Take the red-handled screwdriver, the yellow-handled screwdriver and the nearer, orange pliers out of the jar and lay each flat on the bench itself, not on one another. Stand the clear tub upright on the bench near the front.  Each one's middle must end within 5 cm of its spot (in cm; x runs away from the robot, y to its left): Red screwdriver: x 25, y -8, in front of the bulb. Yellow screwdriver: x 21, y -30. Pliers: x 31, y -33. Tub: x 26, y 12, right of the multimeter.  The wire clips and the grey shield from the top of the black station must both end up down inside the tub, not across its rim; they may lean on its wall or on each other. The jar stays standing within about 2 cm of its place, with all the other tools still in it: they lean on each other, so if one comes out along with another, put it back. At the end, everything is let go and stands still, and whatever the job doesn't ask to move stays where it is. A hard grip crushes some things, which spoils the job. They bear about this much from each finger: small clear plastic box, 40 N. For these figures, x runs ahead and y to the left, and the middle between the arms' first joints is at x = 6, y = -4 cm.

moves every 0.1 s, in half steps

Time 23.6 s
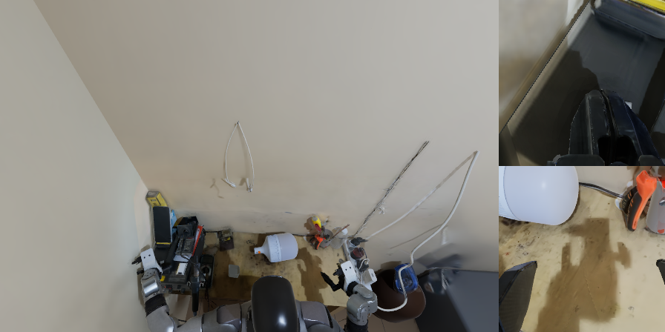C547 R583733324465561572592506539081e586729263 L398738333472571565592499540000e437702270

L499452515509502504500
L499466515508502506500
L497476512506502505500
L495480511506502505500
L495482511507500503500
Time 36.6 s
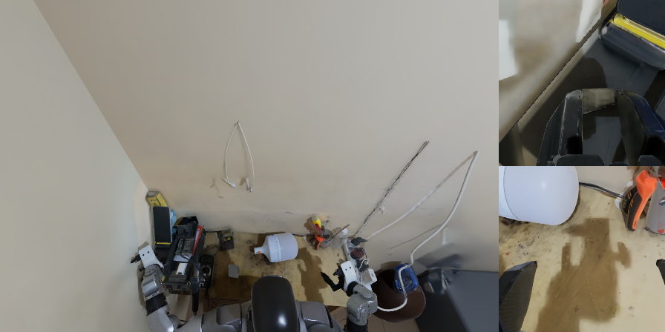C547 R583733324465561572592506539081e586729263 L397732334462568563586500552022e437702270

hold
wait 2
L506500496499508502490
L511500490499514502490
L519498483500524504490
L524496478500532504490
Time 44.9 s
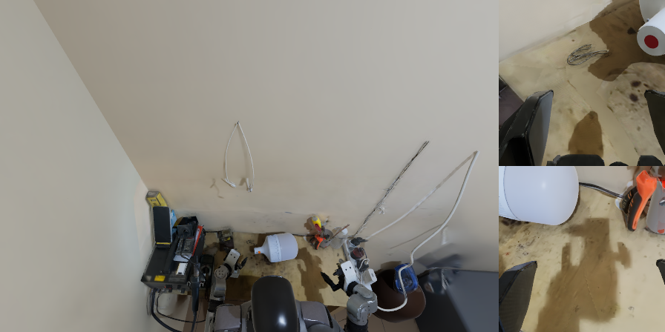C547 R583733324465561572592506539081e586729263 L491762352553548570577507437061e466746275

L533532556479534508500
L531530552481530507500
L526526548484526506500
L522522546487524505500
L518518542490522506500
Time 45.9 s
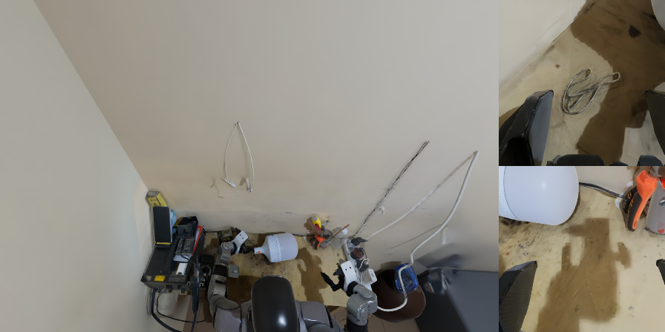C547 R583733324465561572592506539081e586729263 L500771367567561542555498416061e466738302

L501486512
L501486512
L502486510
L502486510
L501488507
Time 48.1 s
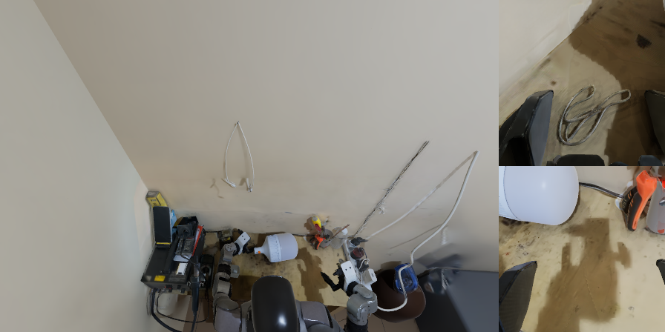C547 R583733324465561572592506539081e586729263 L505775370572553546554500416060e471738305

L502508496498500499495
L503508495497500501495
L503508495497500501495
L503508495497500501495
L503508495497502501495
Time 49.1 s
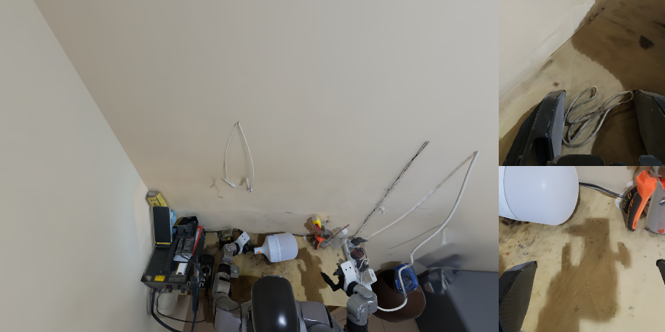C547 R583733324465561572592506539081e586729263 L505775371571552547554501416043e471738305

L500504496498500499495
L500504496498500499495
L499504497498500499495
L499504497
L499504497
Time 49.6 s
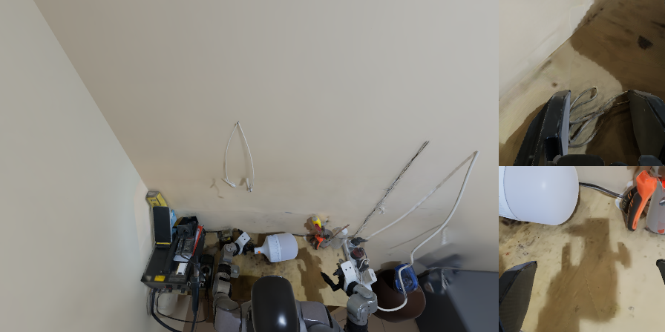C547 R583733324465561572592506539081e586729263 L505775370572552547554501416037e471738305

L499504497
L499504497
L499504497497500501495
L499504497497500501495
L499504497497500501495
L499504497
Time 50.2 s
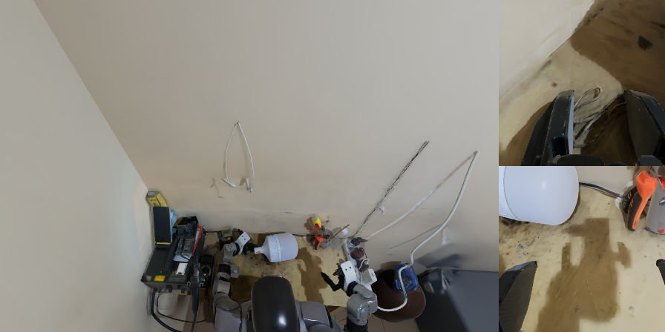C547 R583733324465561572592506539081e586729263 L505775370572552547554501416031e471738305

L499504497
L499504497
L499504497
L499504497
L499504497497500501495
L499504497498500499495
L499504497498500499495
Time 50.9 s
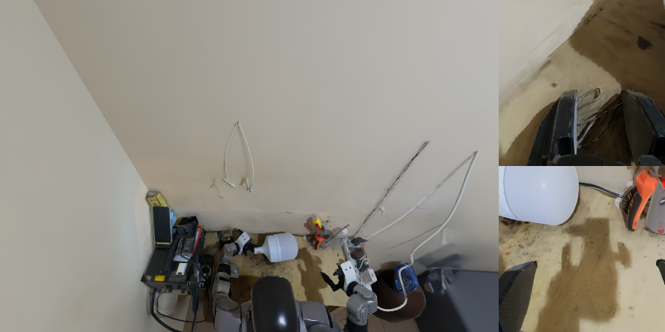C547 R583733324465561572592506539081e586729263 L505775370572552546554501416028e471738305

hold
hold
hold
L497502496499496502500
L498502495499492502500
L496504489499488502500
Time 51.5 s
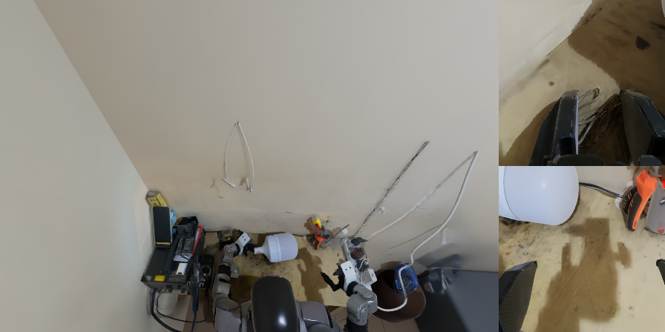C547 R583733324465561572592506539081e586729263 L505775370571552548556501417026e471739303

L496504489497486501500
L494504488497484501500
L493504486497482501500
L492504485499478502500
L491504487499474502500
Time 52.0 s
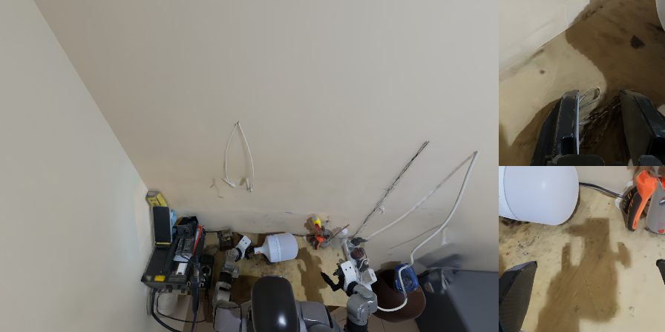C547 R583733324465561572592506539081e586729263 L505775367565551557566500425026e472744296

L489504490498472504500
L488504492496470503500
L488504492496468503500
L487504494498468504500
L486504493498468504500
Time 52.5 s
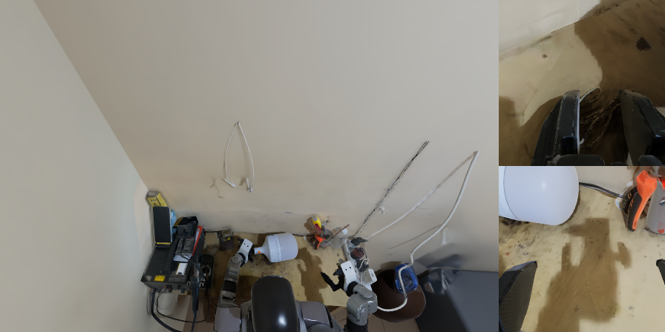C547 R583733324465561572592506539081e586729263 L505775365551551569580499440025e476747289

L486506493498468504500
L486504493498468504500
L484506492497468505500
L484506492497472505500
L486506493497476505500
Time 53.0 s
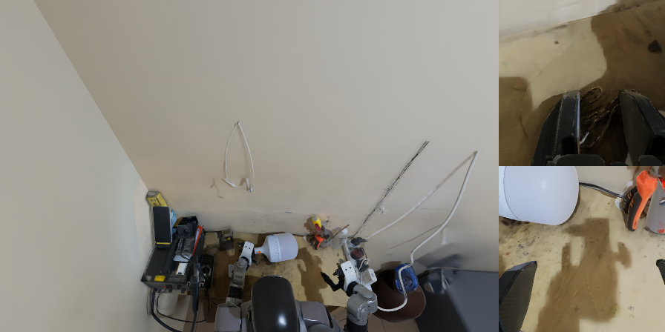C547 R583733324465561572592506539081e586729263 L505775363536552577591499458025e482749284

L486506496498484504500
L488506497498492504500
L490506498498496504500
L490506498498496504500
L488506497498496504500
L488506497498496504500
L492506498
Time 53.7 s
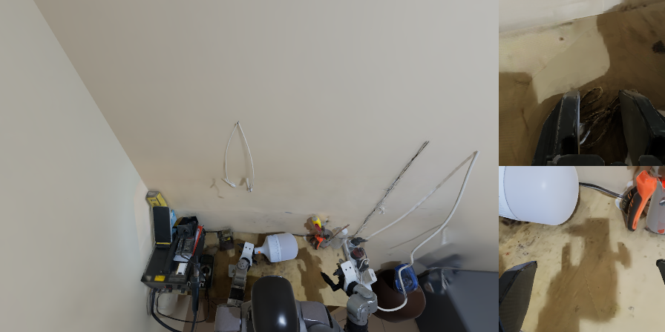C547 R583733324465561572592506539081e586729263 L504775363533552579593499462025e483749283

L494504499
L494504499
L494504499
L494504499
L494504499
L494504499
L494504499
L494504499
L494504499
L494504499
L494496499
L493486497
L489482495499512502505
L487476494502526501505
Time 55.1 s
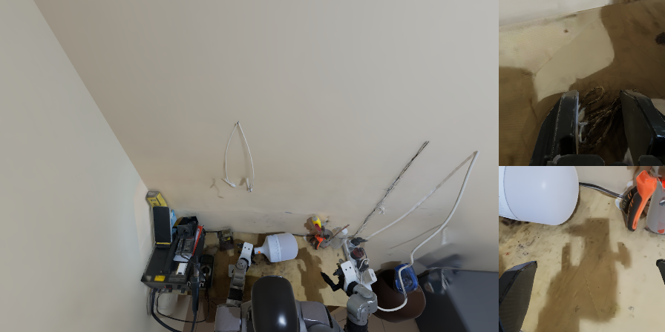C547 R583733324465561572592506539081e586729263 L502775361534556576591500459028e481749283

L490472493503538499508
L493468492502540496505
L495466496504542495507
L499462497505544494505
L502460501509546495500
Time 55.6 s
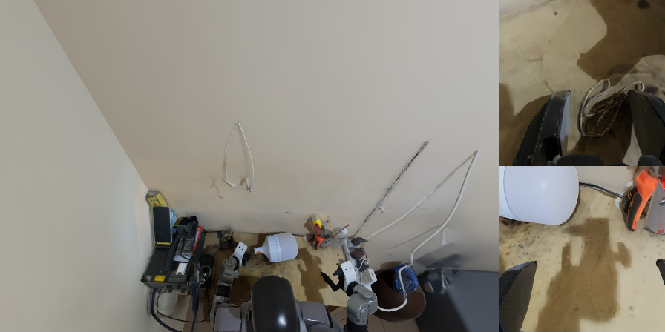C547 R583733324465561572592506539081e586729263 L497774357553561559576497435038e469746286

L503458504511548496500
L508460506512540497500
L512466508511532496500
L513468510511518496500
L509470513512510497500
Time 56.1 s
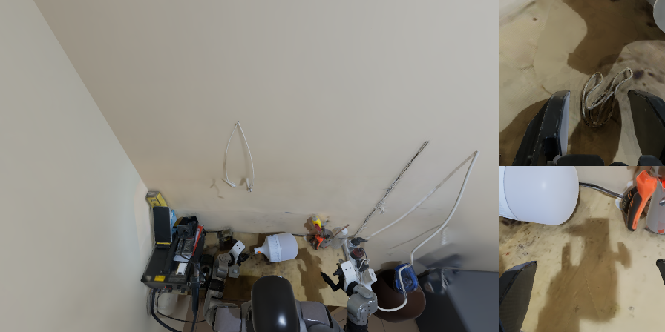C547 R583733324465561572592506539081e586729263 L496773356564562547562496421038e463743290

L511468514513506495500
L510468516513506495500
L510468516513506495500
L510468516515506496500
L505476513512504499500
L502482510507502499500
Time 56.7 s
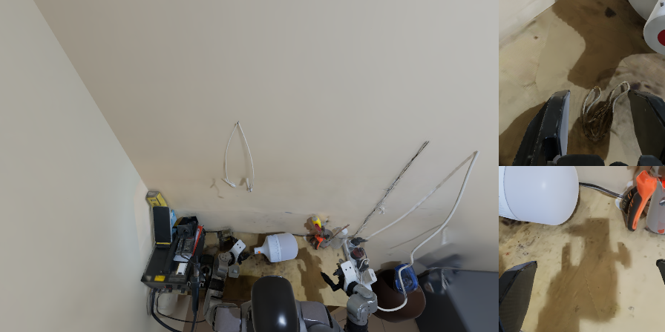C547 R583733324465561572592506539081e586729263 L498770357566558548559499420038e463743290

L499490506
L501496503
hold
hold
hold
L497506496499504502500
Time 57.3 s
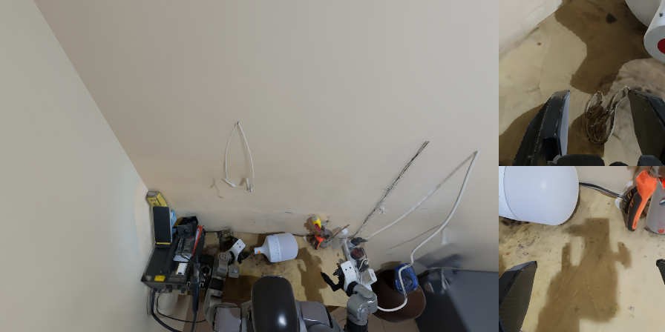C547 R583733324465561572592506539081e586729263 L498769357566558548559500419038e463742291

L495510496497510505500
L494518490494518508500
L493526486492524512500
L495530487494518508500
L498528490496510505500
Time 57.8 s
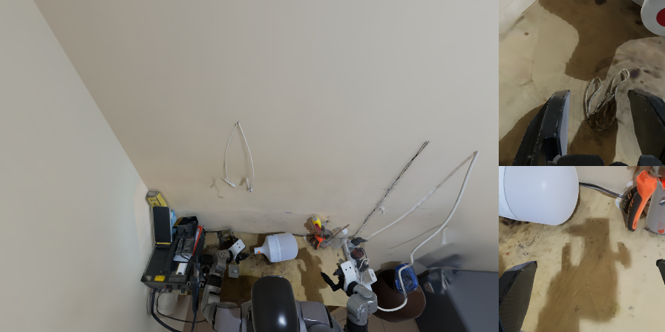C547 R583733324465561572592506539081e586729263 L496772356568562539549500413038e461741293

L500526496
L502522496
L503516499
L503508499
L501506498499500502495
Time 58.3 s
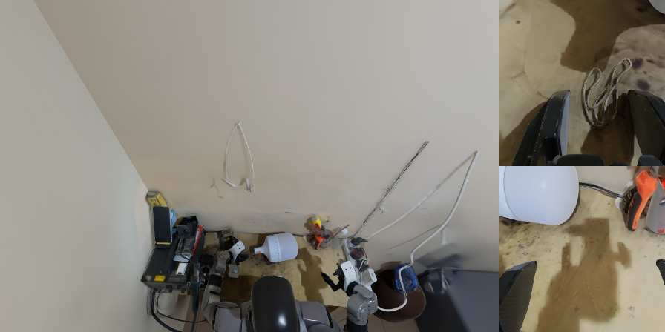C547 R583733324465561572592506539081e586729263 L496775356569562537548499412037e462741293

L501504498499500502495
L501504498499500502494
L504504497499500502494
L501504498499500502494
L501504498497500501494
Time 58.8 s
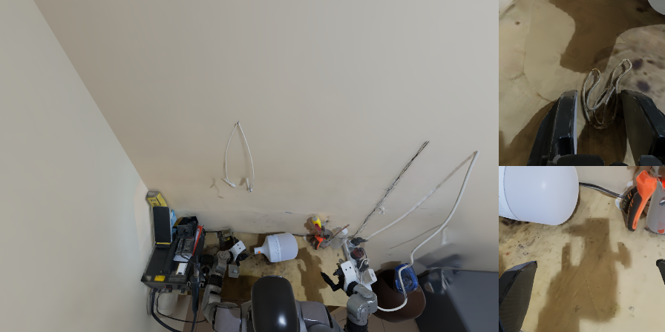C547 R583733324465561572592506539081e586729263 L497775356568563537548500412027e462741293

L501504498498500499494
L499504497498500499494
L499504497498500499494
L499504497498500499494
L499504497497500501494
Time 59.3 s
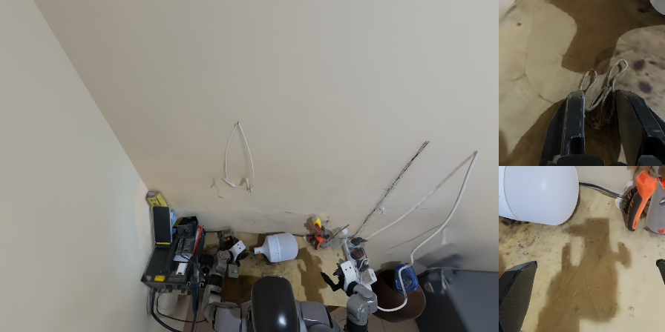C547 R583733324465561572592506539081e586729263 L497775356568562538548501412020e462741293

L499504497497500501495
L499504497497500501495
L499494497498500499507
L499486497
L499472497
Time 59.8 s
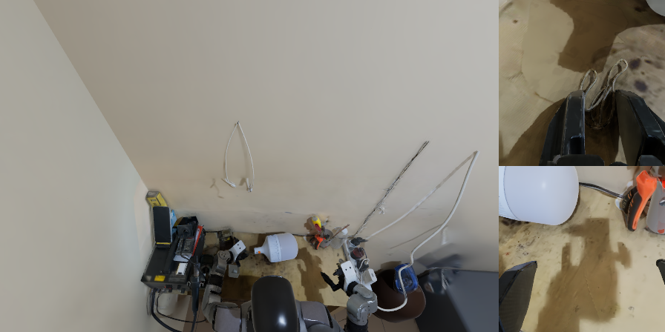C547 R583733324465561572592506539081e586729263 L497775355568564536548498412020e462741294

L499458502
L501450507507500499500
L500450509507500499500
L499464511507500499500
L499474511507500499500
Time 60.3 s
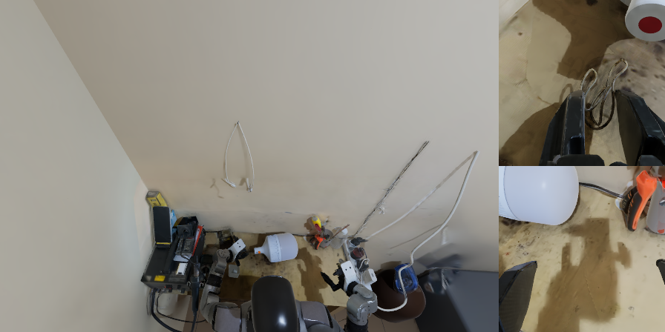C547 R583733324465561572592506539081e586729263 L496769354568565535548497412020e460740293

L499482511507500499500
L499482511507500499500
L499484511507500499500
L499482511507500499500
L500486509507500499500
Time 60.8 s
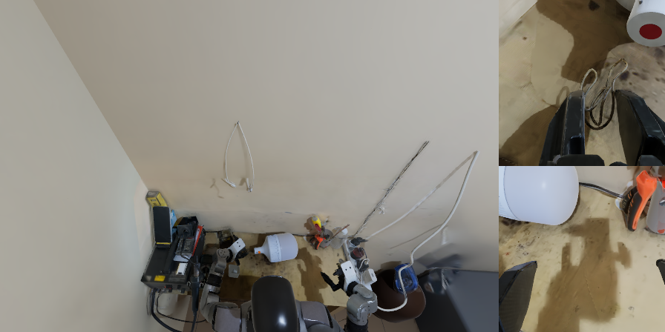C547 R583733324465561572592506539081e586729263 L496768355568564536548499412020e460740294

L502492505
L501496503
hold
hold
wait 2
L497498496498498504500
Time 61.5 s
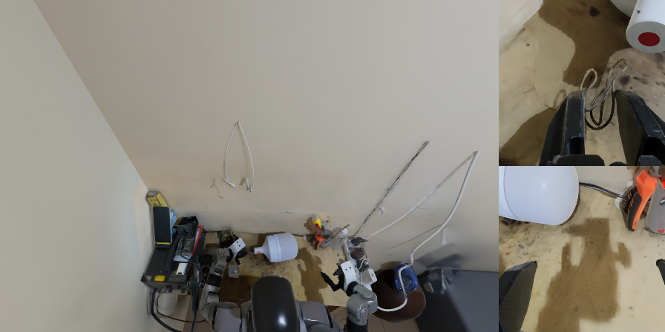C547 R583733324465561572592506539081e586729263 L497767355568563537548500412020e460740293

L495496491499498506500
L491492482498496513500
L488490474498492519500
L486486469498490523500
L485484466497490525500
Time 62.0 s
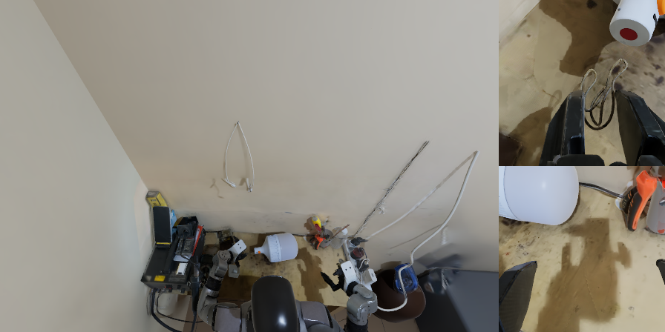C547 R583733324465561572592506539081e586729263 L495764351560570540552505415020e458739291

L480486464498490528500
L477488460497488530500
L467492453493492534500
L457494446487494536500
L445502443480500537500
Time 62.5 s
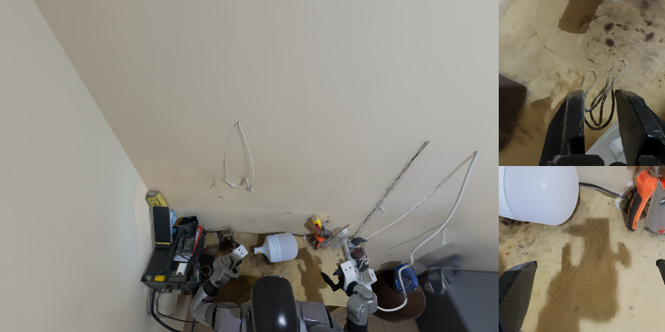C547 R583733324465561572592506539081e586729263 L488760342539583539553515417020e452734291

L442510441476502537500
L452512453477502529500
L464512463482502520500
L481508480490500511500
L489506490496498505500
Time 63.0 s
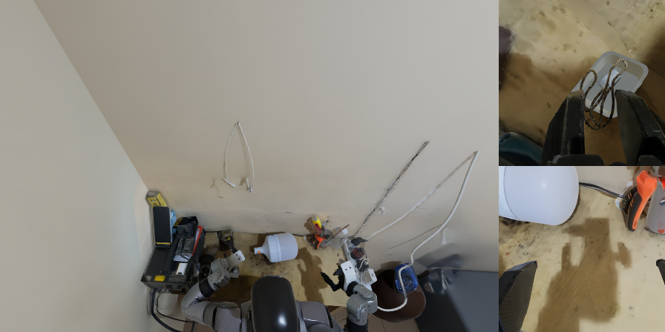C547 R583733324465561572592506539081e586729263 L480761334524593528549514414020e447727292

L496504498
L494504499
L496502500
L496502500
L496502500
L496502503
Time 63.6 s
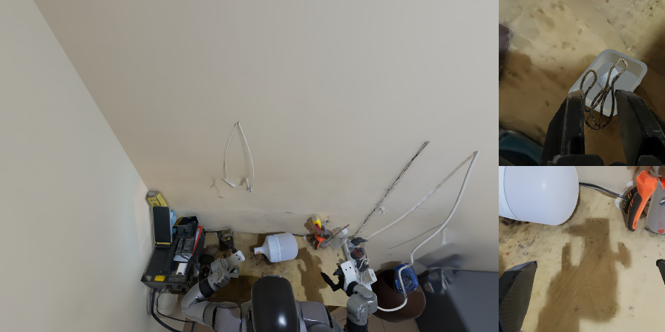C547 R583733324465561572592506539081e586729263 L480761334524593528549514414020e447728291

hold
hold
hold
hold
L501504498497506501500
L503508499495510502500
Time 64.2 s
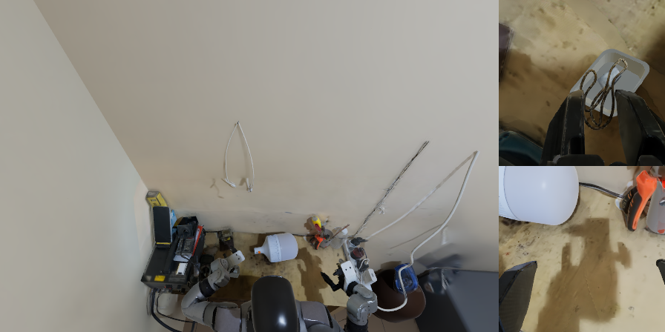C547 R583733324465561572592506539081e586729263 L479762334524593527548513413020e447728292

L504512497492512503500
L505512498491514505500
L504516497493512506500
L501520498494510504500
L501524498497506501500
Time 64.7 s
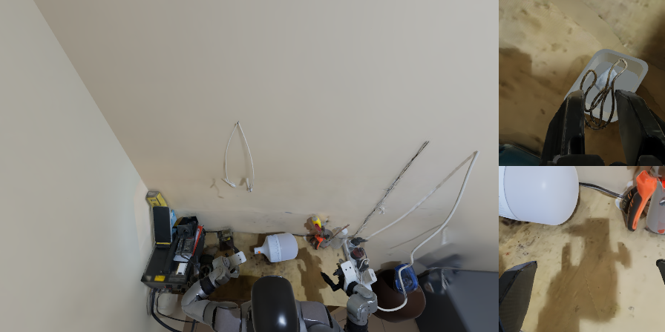C547 R583733324465561572592506539081e586729263 L480765334523595521541510409020e447727293

L501526498
L502524501
L498520504
L498512504
L499504502
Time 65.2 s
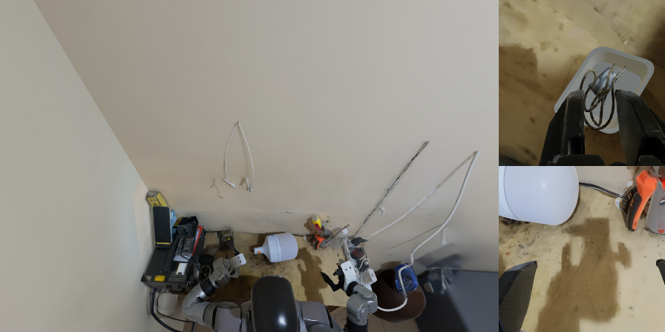C547 R583733324465561572592506539081e586729263 L480770333524595520540509409020e447729291

L501500503500500500514
L501500503500500500509
hold
hold
hold
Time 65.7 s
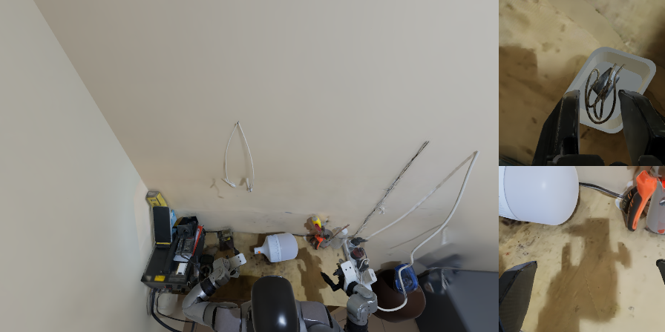C547 R583733324465561572592506539081e586729263 L480770334524595520540509409025e447729291

hold
hold
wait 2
R500500504507500499500 L501488498
R502500510512500497500 L501474498
R502498523527500495493 L502470496509494495500
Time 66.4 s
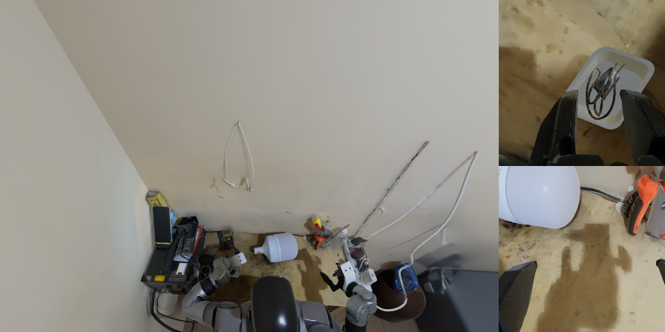C547 R583733325464557574592505540080e584731263 L480768334524595521540510409027e447729291

R504496533537502491493 L503474495516488490500
R506496538545502490491e451536492 L504478500526480482500
R505494540546500487494e451530492 L504476511537474478500
R496492540547496489492 L500476513544470477500
R496490540549496490494 L499472515548470478500
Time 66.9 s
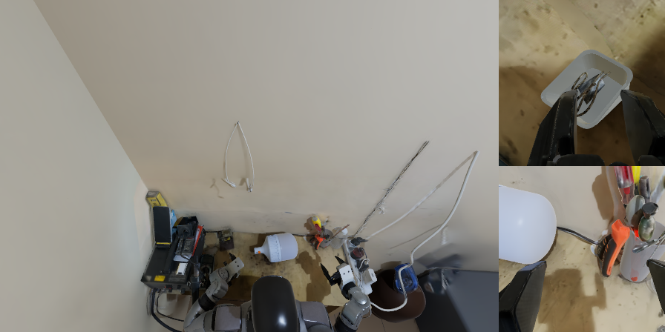C547 R584733333469531590592487536067e573739264 L482767331533585542558517420028e451736276

R498492537545498488492 L498470514548470478500
R501494536544500487495 L498470510550470479500
R499496535544498487493 L496470505547472480500
R497496534543498489495 L496470500544476481500
R497496534543498489492 L495468491540476481500
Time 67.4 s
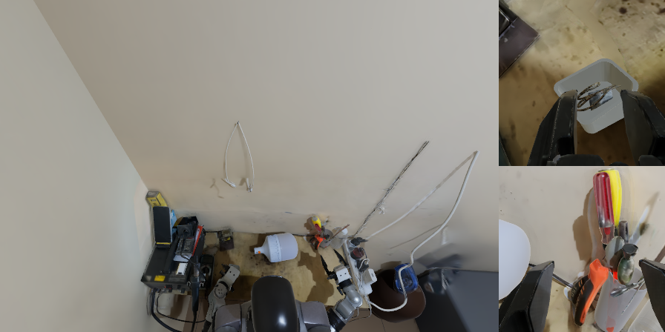C547 R585732341471501596591470528056e565744271 L481764330530562573579526445028e464739254

R495494533543498489494 L496472480533474478500
R495494533541498488493 L494468462523470475500
R494496531538500489495 L489464448516466472500
R494496526535500492495 L487458439511466472506
R494496522530498492500 L485456438511466472506
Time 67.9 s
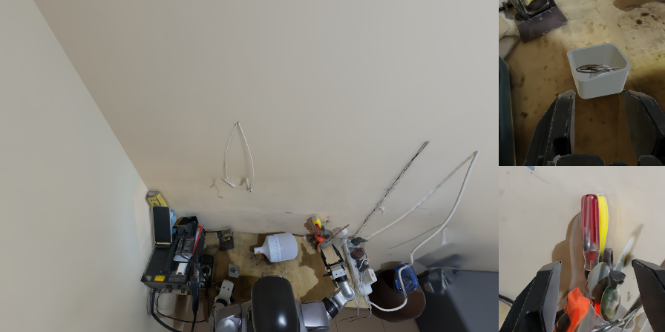C547 R586732348471476593589458517047e563746280 L477760318517549586595515472032e478729236

R493496514522498495500 L486458440510470474506
R496492509517498497500 L487460443510472474500e541420460
R493492506512498499500 L493466459509480480500e524438474
R493490506507498499500 L496476471507486486500
R492488503505498498500 L501484489504494491500
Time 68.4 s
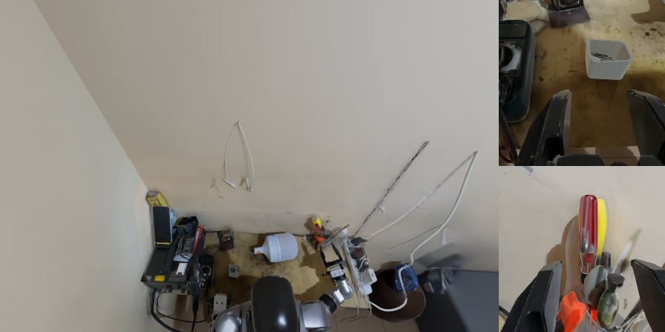C547 R586733350471470591588455514046e564745284 L474755308507543590600503490036e486716229

R492488503505498498500 L505492494501498494500
R492488503505496498500 L506494496
R492490503 L506496496
R492492503 L506496496
R495496502 L506496496
